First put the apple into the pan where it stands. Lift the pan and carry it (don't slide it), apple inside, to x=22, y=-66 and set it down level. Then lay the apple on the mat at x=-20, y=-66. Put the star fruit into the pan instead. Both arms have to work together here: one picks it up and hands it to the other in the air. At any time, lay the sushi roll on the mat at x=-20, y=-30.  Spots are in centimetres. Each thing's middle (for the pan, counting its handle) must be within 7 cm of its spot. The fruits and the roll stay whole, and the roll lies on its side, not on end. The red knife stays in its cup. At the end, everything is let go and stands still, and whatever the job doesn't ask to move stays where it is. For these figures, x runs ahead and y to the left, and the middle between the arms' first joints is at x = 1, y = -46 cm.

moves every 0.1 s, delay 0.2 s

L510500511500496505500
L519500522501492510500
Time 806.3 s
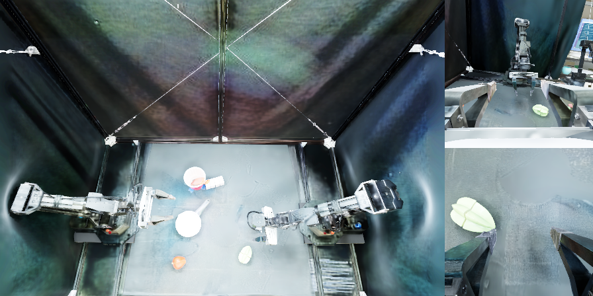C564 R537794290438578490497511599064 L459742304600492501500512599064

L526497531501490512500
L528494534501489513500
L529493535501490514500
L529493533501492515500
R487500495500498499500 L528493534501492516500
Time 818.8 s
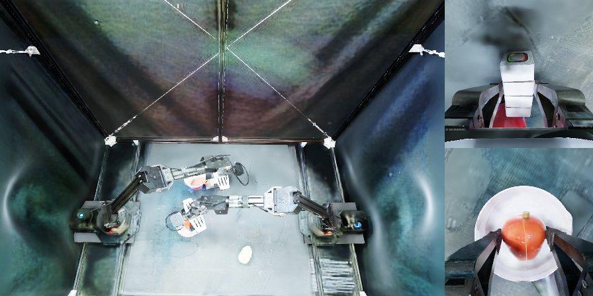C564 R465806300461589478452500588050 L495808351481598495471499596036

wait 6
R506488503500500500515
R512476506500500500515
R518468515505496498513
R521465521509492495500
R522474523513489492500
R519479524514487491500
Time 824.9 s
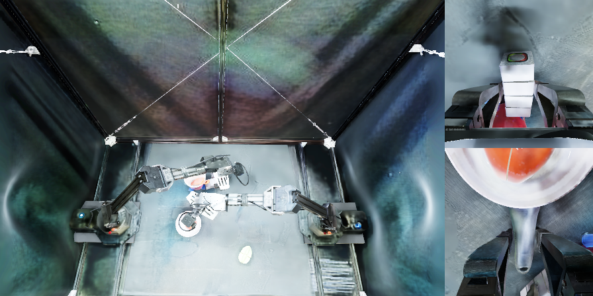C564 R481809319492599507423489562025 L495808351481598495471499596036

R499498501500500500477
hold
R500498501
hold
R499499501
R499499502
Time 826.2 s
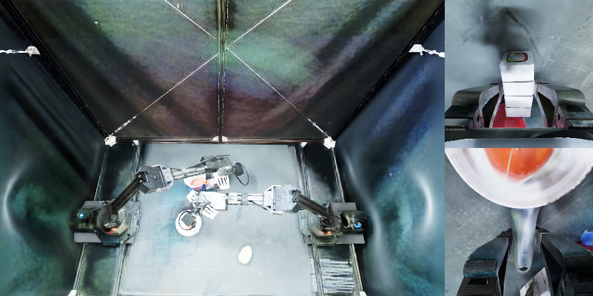C564 R482809320492599507423490563025 L495808351481598495471499596036

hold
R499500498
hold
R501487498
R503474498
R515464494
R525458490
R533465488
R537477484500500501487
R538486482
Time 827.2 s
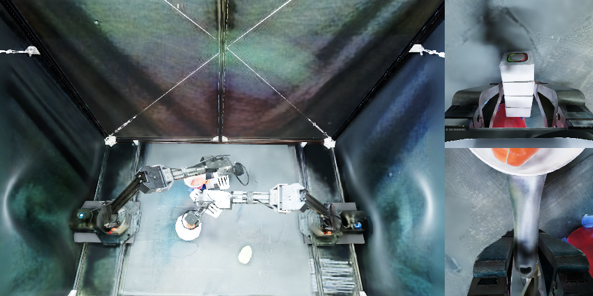C564 R487800319493600507423490563007 L494808351481598495471499596036

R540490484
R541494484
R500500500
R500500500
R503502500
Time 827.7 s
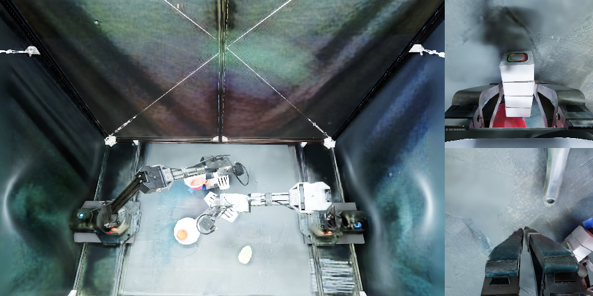C564 R501795314492599507423489563000 L494808351481598495471499596036

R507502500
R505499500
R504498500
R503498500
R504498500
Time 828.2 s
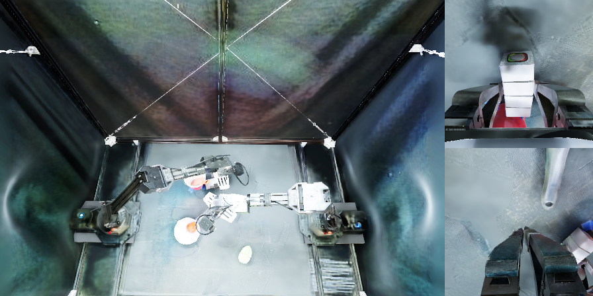C564 R501796314492599507423490562000 L494808351481598495471499596036

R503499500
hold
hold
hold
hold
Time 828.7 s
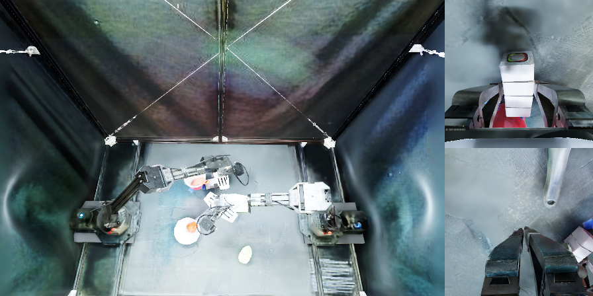C564 R502795314492599507423490562000 L494808351481598495471499596036

R500484501499506501514
R501468501499511501506
R504455503499516502500
R507449505499519503500
R515454510499520503540
R522462513498521503540
R527473515498521503540
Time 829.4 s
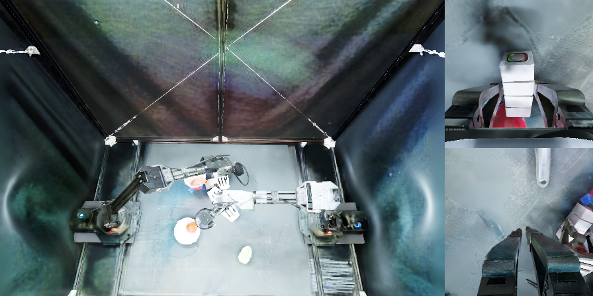C564 R505781314493599507438490578010 L494808351481598495471499596036

R532482516498521502529
R534490516498521501517
R535494516498521501506
R534498516498521501500
R533500516498521501500
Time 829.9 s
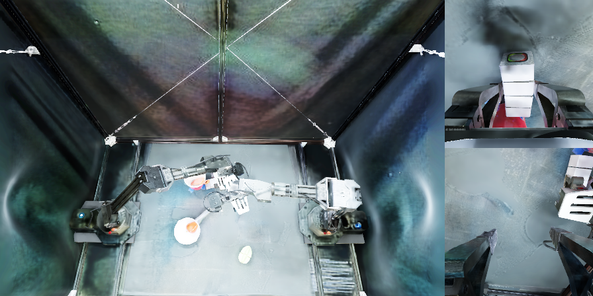C564 R516770320490599507464490593063 L494808351481598495471499596036

R533502516498521501500
R533504515498521501500
R533506515498521500500
R533506516498521500500
R533507516498521500500
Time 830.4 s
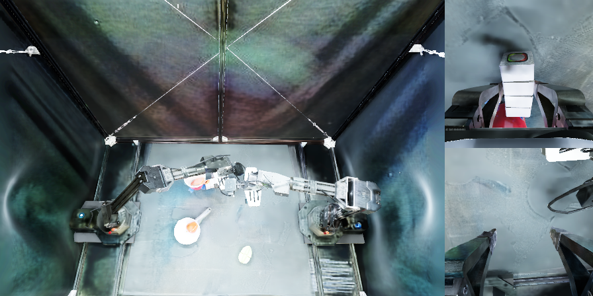C564 R533768327489599508500492600063 L494808351481598495471499596036

R533507516498521501500
R535508516498521501500
R534508516498521501500
R534508516498520500500
R534508516498519499500
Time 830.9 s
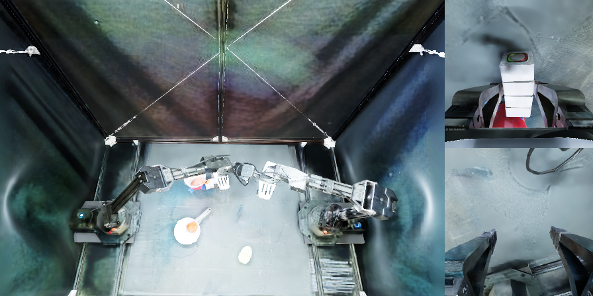C564 R549769334488599509533495594063 L494808351481598495471499596036

R531508515498517499500
R529508515498515500500
R526508512497513499500
R524508511497512499500
R521508510498510499500
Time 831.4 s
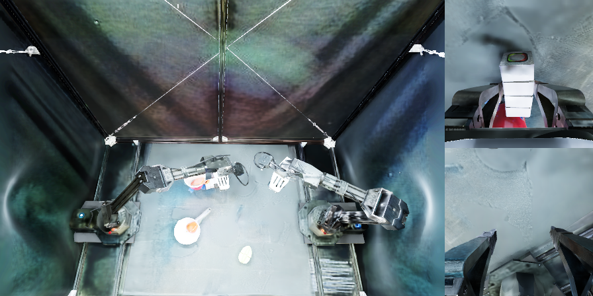C564 R562770339489599511555497583063 L494808351481598495471499596036

R518507509498508499500
R512507506498505498500
R510507506498504498500
R508507505498503498500
R509507505498503498500
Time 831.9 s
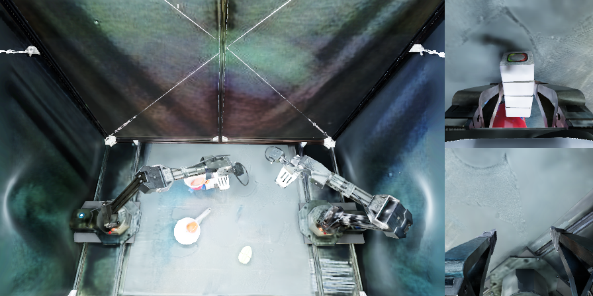C564 R571770343488599511567499574063 L494808351481598495471499596036

R506507504498501498500
R506507503498501498500
R506506504498501498500
R507506505498502498500
R507507504498502498500
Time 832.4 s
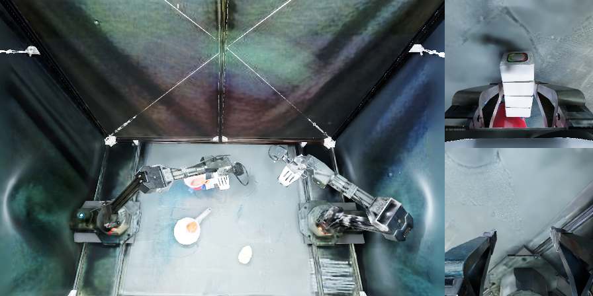C564 R574771345488599512570500571063 L494808351481598495471499596036

R504507502497501498500
R502507502497500498500
R500506501497500498500
R500506502498499497500
R500506501498499497500
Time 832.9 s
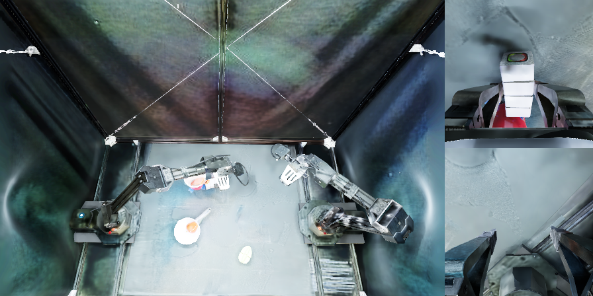C564 R576771345488599512572500570063 L494808351481598495471499596036

R500506501498499498500
R499505501
R499503501
R499502501
R499500501
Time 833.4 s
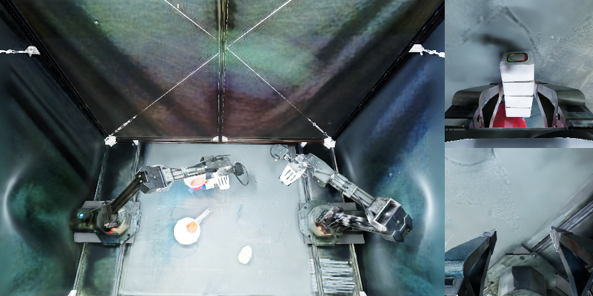C564 R576772345490599510571500570063 L494808351481598495471499596036

R500500501
hold
hold
L506490498
L512479496
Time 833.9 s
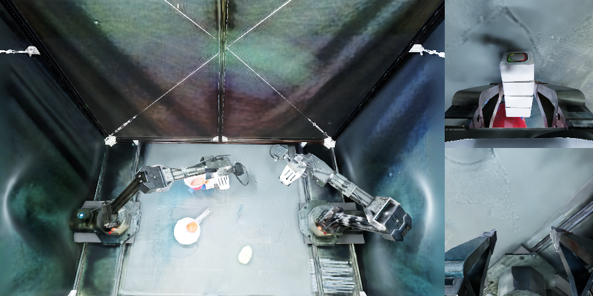C564 R576772345490599509571500570063 L494808351481598495471499596036

L517473485
L521470473
L518478475500501497490
L516483469500502497490
L515486467500501497490
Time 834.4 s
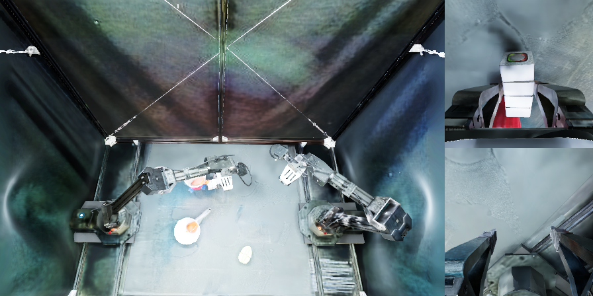C564 R576772346490599510571500570063 L498802347478597495470498595036

L515486462500501497490
L515485457499502497490
L515485456500502496490
L514486457500501496490
R486500495500496500491 L512486457500501496490
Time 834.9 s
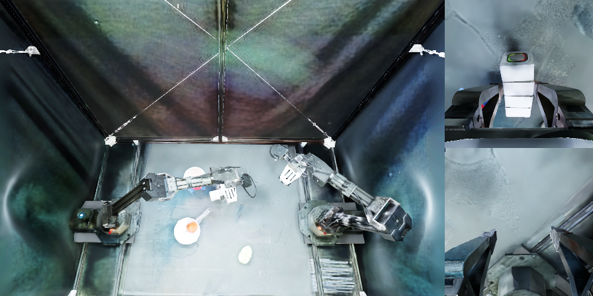C564 R576772346490599510571500570063 L502801332477597494470499595036

R472500490500493500491 L511486457500501496490
R462500486500489500494 L508487456499501496490
R460501485500487500500 L506487455499502496490
R460501485501486500500 L504485456499502496490
R461500485501485500500 L502484456500501496490
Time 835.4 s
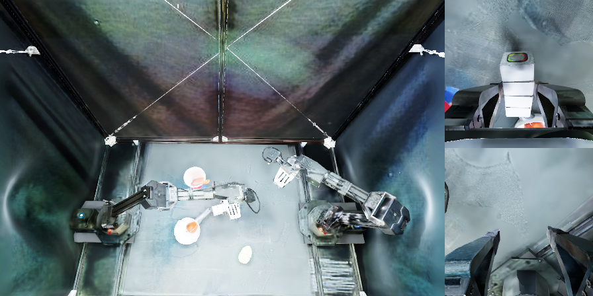C564 R569773343490599508567501575055 L505802317477597495470498595036

R460500484500484500500 L498485456499501496490
R460500485500484500500 L496485457499501496490
R460500485500483500500 L492485458499501496490
R459499484501482501500 L490484459499501496490
R460499483501482501500 L486485459499501496490
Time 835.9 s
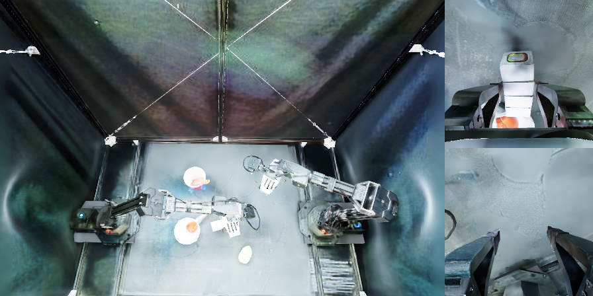C564 R551774337489599506546500589055 L503802297478597495470498595036

R460499483500481501500 L484487461499502497490
R460499483500481501500 L481486463499502496490
R460499483500481501500 L479487463499501497490
R461498482500481501500 L477487466498501496490
R461498482500480500500 L474488468498501497490
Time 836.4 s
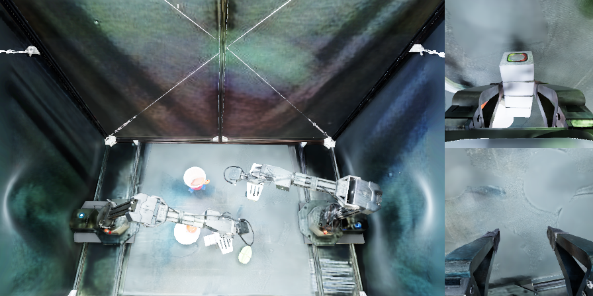C564 R533774331487599503520500598055 L495801282478597495470498596036

R461497482500480501500 L472489469498501497490
R461498481500481501500 L471489470499501497490
R461497481500481501500 L470490471499501497490
R461497481500481501500 L470490471499501497490
R462498481499481501500 L470492472498501498490
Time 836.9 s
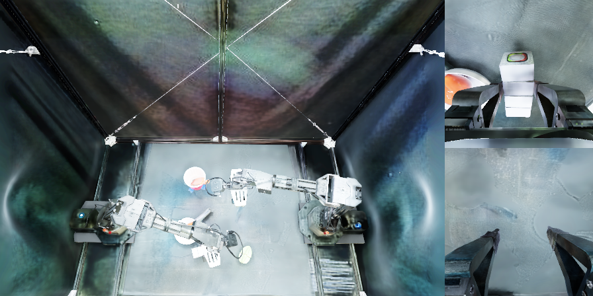C564 R516775325487599499490500600055 L483801270479598495470498596036

R462500481500481501500 L470492473498501498490
R462501481500482501500 L471494475
R463503480500482501500 L474495476
R464505480499483502500 L477498478
R466508481499483502500 L479500480
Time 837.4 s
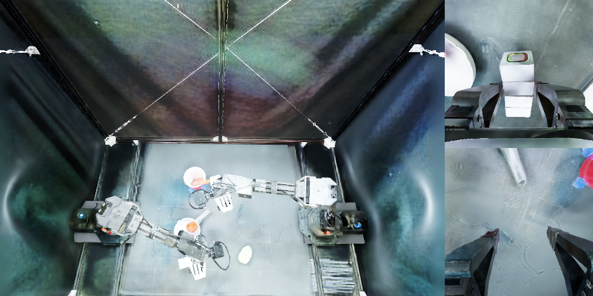C564 R499778319488599495462500593055 L470801259479598495470498596036

R471511484500486502500 L483503483
R476513485500487501500 L486505485
R482514487500488501500 L491508489
R487515488499490502500 L494509492
R492513490499491502500 L498510494
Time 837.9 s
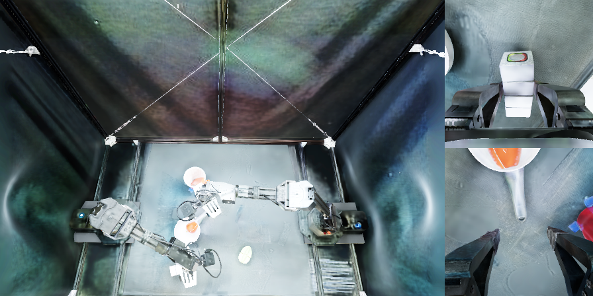C564 R487787314490599493443500582055 L462804253480598495471499596036

R494510493500493502500 L498512496
R497504492500495502500 L498509497
R499502492500496502500 L498504497
R501503493500496501500 L498501496
R502505493499496500500 L498501497
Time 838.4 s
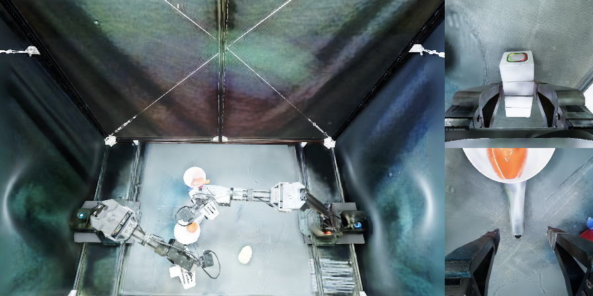C564 R483795313490599491435500576055 L462808252481598494470500595036

R502501492499497500500 L498500497
R502501493 L498501497
R502501493500497501500 L499501498
R502502493500497501500
R502502493
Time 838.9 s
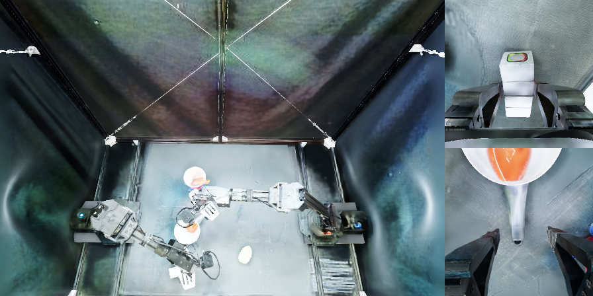C564 R483798313490599491432500573055 L461808251481598494471500596036

R502499493
R502496493
R502495493
R502494493
R502495492
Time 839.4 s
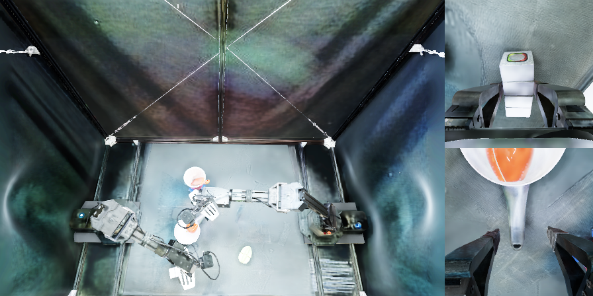C564 R483801313490599491431499572055 L461809251481598494471500596036

R502494494
R501494495
R500492496
R500493498
R500493499
R500494500
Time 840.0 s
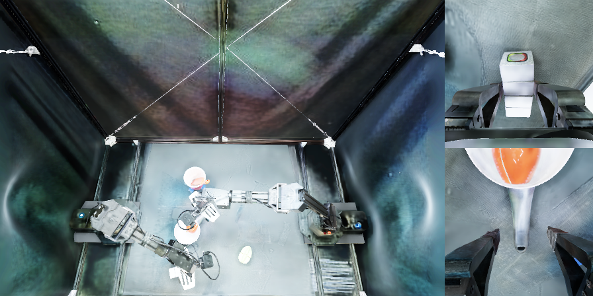C564 R484801311491599491430500572055 L461809251481598494471500596036

R500496500
R500498501
hold
hold
hold
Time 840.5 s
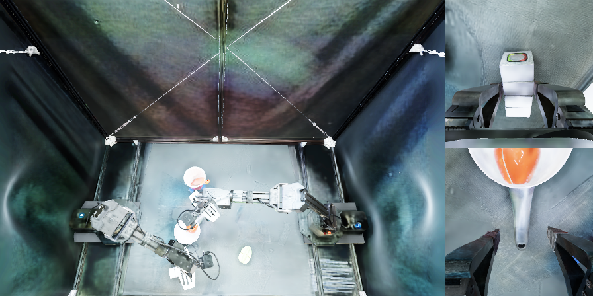C564 R484799311490599491430500572055 L461809251481598494471500596036

R499506499
R498513499500499499500
R498517498
R498522497
R499521498
R500520498
R500520498
R501521498
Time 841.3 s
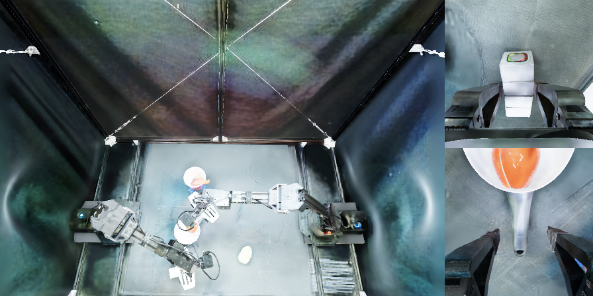C564 R483802311489599491430499571055 L461809251481598494471500596036

R501521498
R501521497
R501520497
R502518498
R502516498
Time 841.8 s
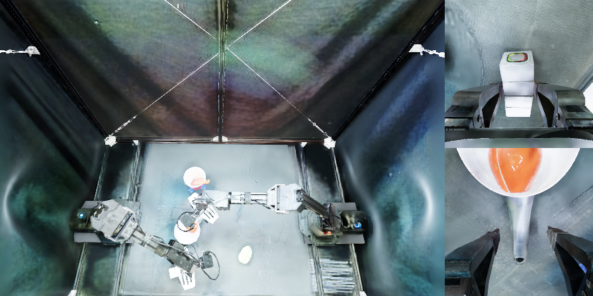C564 R482805311488599491430499571055 L461809251481598494471500596036

R503514498
R503514498
R502513498
R502512500
R501509499500500499460
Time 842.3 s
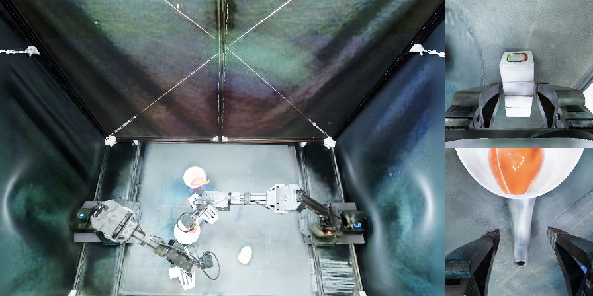C564 R482807310489599491430499571055 L461809251481598494471500596036

R501505500500500499460
R501504499500500499460
R501501499500500500477
R500501500500500500477
R501502500500500500477
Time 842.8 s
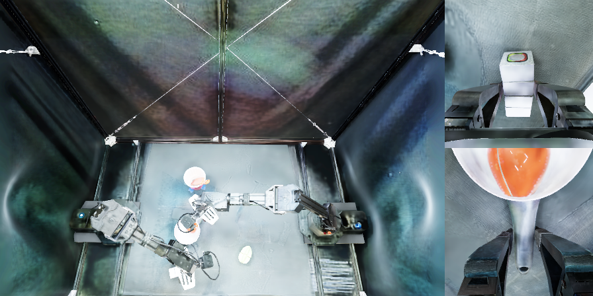C564 R482809310490599490430500571024 L461809251481598494471500596036

hold
hold
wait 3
R501486499
R503472500
R514465501
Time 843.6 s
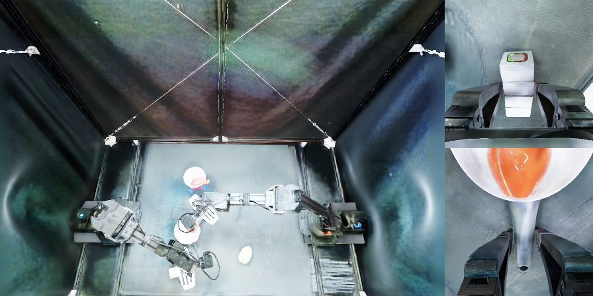C564 R483810310490599491430500571024 L461809251481598494471500596036

R521458502
R517464502
R521472504
R528478504
R534480504
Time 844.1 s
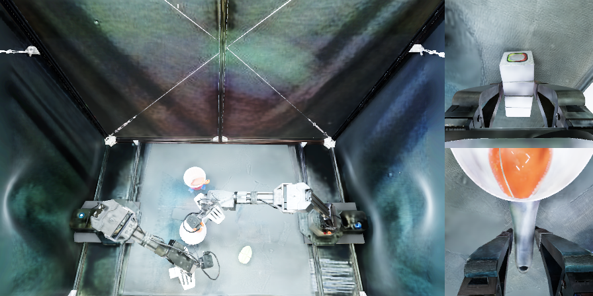C564 R491801309493599490429502571024 L461809251481598494471500596036

R536483506
R536487507
R537489508
R537491508
R537493508
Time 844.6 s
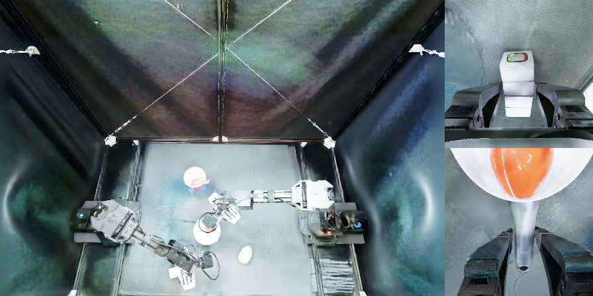C564 R507797309492599490428501570024 L461809251481598494471500596036

R537494510
R537495512
R537496515
R536497518
R534497521
